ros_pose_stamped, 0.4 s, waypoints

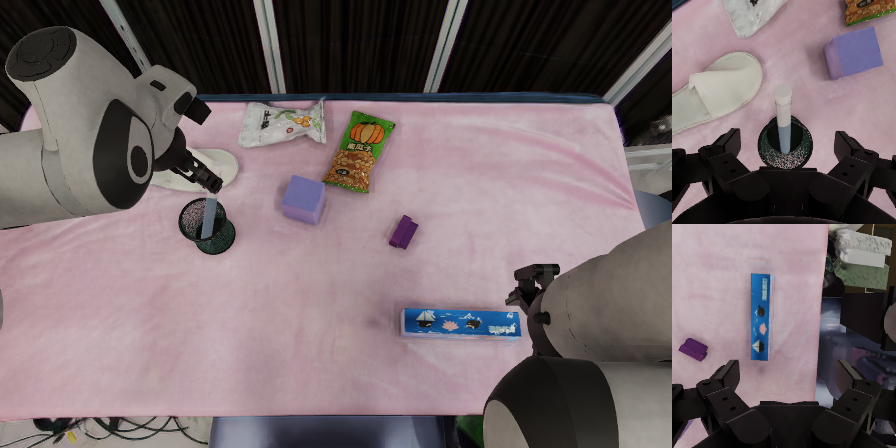R 331 -248 317, 0 0 -100, -100 0 0, 85. L 613 207 216, 14 -11 -98, -56 -83 1, 85. Camera 274 -33 845, 37 1 -93, 0 -100 -1
right_pose: {position: {x: 0.3308, y: -0.2476, z: 0.3166}, orientation: {x: -0.709, y: 0.705, z: 0.000, w: 0.000}}
right_gripper: {position: 0.0850}
left_pose: {position: {x: 0.6133, y: 0.2069, z: 0.2163}, orientation: {x: 0.952, y: -0.294, z: 0.082, w: 0.031}}
left_gripper: {position: 0.0846}

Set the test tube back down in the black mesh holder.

left_pose: {position: {x: 0.6183, y: 0.2066, z: 0.2090}, orientation: {x: 0.958, y: -0.272, z: 0.083, w: 0.029}}
left_gripper: {position: 0.0848}
